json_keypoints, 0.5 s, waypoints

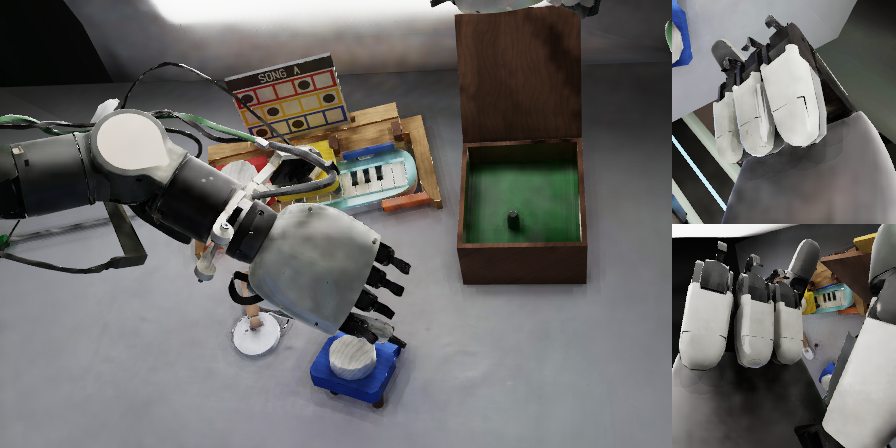R 664 -140 238, 45 3 -90, 6 -100 0, 42, tips 38 108 71, 42 40 77, 22 76 5, 36 77 -8, 48 76 -26. L 359 -1 92, -25 7 -96, -20 -98 -2, 56, tips 36 -108 67, 36 -25 70, 23 -70 6, 37 -68 -8, 51 -65 -21. Camera 6 -211 719, 56 29 -77, 20 -96 -22
{"right": {"points": [610.4, -142.7, 345.7, 661.9, -108.6, 238.3, 665.7, -170.5, 238.3], "thumb": [38.0, 108.2, 70.5], "index": [42.4, 40.2, 77.0], "middle": [22.4, 76.3, 5.4], "ring": [35.6, 77.0, -7.9], "little": [47.8, 75.8, -25.9]}, "left": {"points": [389.7, -9.6, 207.5, 351.8, -38.1, 90.8, 367.0, 36.8, 92.6], "thumb": [35.9, -107.7, 67.4], "index": [36.1, -25.3, 70.3], "middle": [23.1, -69.9, 5.6], "ring": [37.4, -68.1, -8.4], "little": [50.8, -65.4, -21.1]}}

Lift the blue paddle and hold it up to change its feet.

{"right": {"points": [610.4, -142.4, 345.9, 661.8, -105.0, 238.4, 665.8, -174.0, 238.5], "thumb": [38.1, 107.5, 70.4], "index": [42.4, 40.9, 76.8], "little": [47.9, 75.8, -25.9]}, "left": {"points": [384.1, -11.9, 189.7, 345.4, -43.4, 72.9, 362.0, 38.2, 75.1], "thumb": [36.0, -107.0, 67.3], "index": [36.2, -26.6, 70.1]}}
